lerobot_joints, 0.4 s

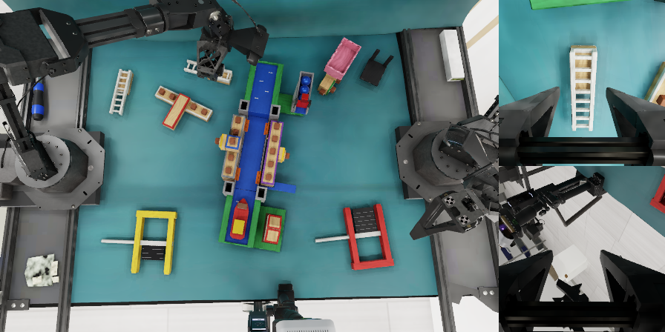R joints 59 -55 55 -32 45 148, -167 -284 261, -43 68 -60, 6 -64 -77, 49. L joints 33 27 -4 0 66 49, 256 78 70, 1 0 -100, -96 28 -1, 48. Camera -164 7 800, 21 0 -98, -2 -100 0
{"right_j1.pos": 59.1, "right_j2.pos": -55.2, "right_j3.pos": 54.6, "right_j4.pos": -31.9, "right_j5.pos": 45.0, "right_j6.pos": 148.4, "right_grip.pos": 76, "left_j1.pos": 33.0, "left_j2.pos": 27.2, "left_j3.pos": -3.7, "left_j4.pos": 0.4, "left_j5.pos": 65.9, "left_j6.pos": 49.4, "left_grip.pos": 75}

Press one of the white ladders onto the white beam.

{"right_j1.pos": 59.1, "right_j2.pos": -55.2, "right_j3.pos": 54.6, "right_j4.pos": -31.9, "right_j5.pos": 45.0, "right_j6.pos": 148.4, "right_grip.pos": 76, "left_j1.pos": 33.0, "left_j2.pos": 27.4, "left_j3.pos": -3.5, "left_j4.pos": 0.4, "left_j5.pos": 66.0, "left_j6.pos": 49.1, "left_grip.pos": 78}
